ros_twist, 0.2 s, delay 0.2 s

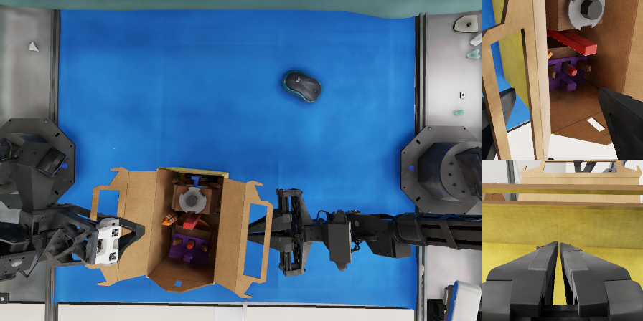R -116 -18 178, -5 99 14, 100 5 0, 0. L -98 183 240, -4 -52 -86, -7 -85 52, 64. Camera 3 -3 722, 2 0 -100, 2 -100 0

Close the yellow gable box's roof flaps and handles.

right_twist: {linear: {x: 0.000, y: 0.019, z: 0.007}, angular: {x: 0.00, y: 0.00, z: 0.00}}
right_gripper: {position: 0.000}
left_twist: {linear: {x: -0.008, y: -0.087, z: 0.014}, angular: {x: 0.00, y: 0.00, z: 0.00}}
left_gripper: {position: 0.064}
